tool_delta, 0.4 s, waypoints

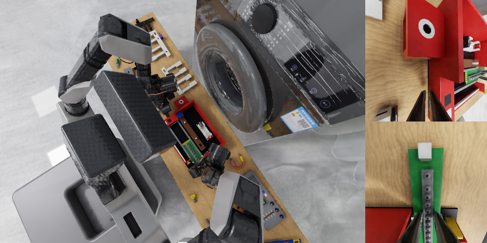R 71 801 10, -12 97 22, -83 2 -56, 13. L -74 802 221, 28 87 -41, 48 -50 -72, 0. Camera 1167, 0 97 23, 100 0 0

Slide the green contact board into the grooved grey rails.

R447500514500501500487 L500500500
